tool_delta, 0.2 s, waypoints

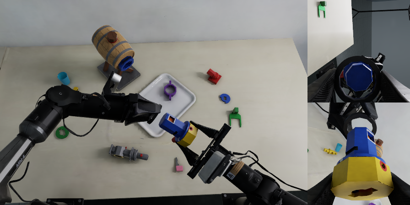R 89 575 186, -75 8 66, 55 -48 68, 62. L -10 536 234, 93 36 5, 36 -93 -6, 59. Camera 857, 0 90 44, 100 0 0

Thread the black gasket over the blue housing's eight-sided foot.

R500500500500500500488 L494504507499500500487
